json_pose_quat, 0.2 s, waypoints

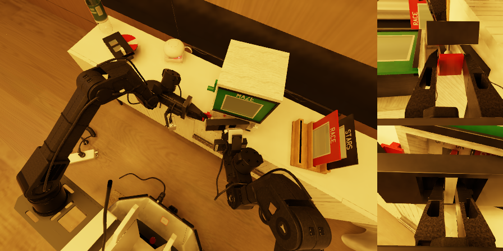R 454 -21 330, 80 54 -25, 56 -83 2, 10. L 443 70 334, 9 -99 -11, -3 11 -99, 24. Camera 183 -33 919, 32 21 -92, 54 -84 0
{"right": {"position": [0.454, -0.021, 0.330], "rotation": [0.173, -0.754, -0.239, -0.586], "gripper": 0.010}, "left": {"position": [0.443, 0.070, 0.334], "rotation": [0.026, -0.041, 0.745, -0.665], "gripper": 0.024}}

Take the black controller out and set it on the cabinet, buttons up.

{"right": {"position": [0.449, -0.024, 0.332], "rotation": [0.172, -0.754, -0.237, -0.588], "gripper": 0.000}, "left": {"position": [0.448, 0.072, 0.335], "rotation": [0.042, -0.043, 0.747, -0.662], "gripper": 0.000}}
